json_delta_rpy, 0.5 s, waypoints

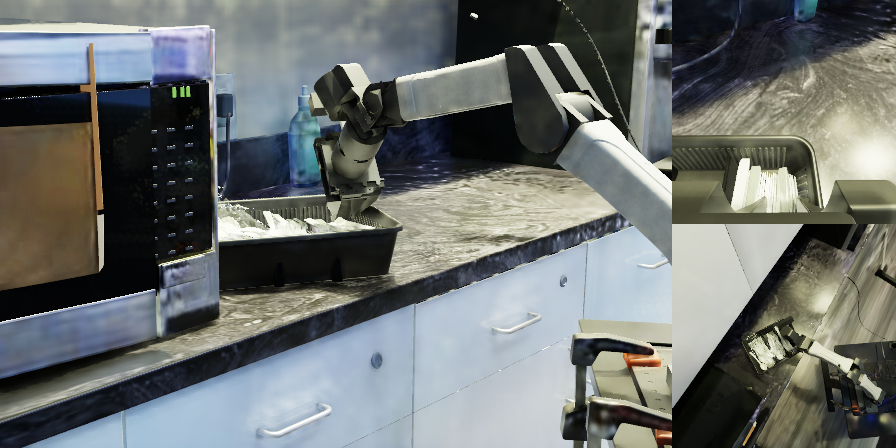R 434 479 56, 75 30 -59, 41 -91 5, 30. Camera -1020 291 387, 96 13 -23, 14 -99 0

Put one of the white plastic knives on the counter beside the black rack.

{"arm": {"position": {"x": 2.5, "y": 5.0, "z": -5.5}, "rotation": {"roll": 0.2, "pitch": -0.1, "yaw": 1.6}}}
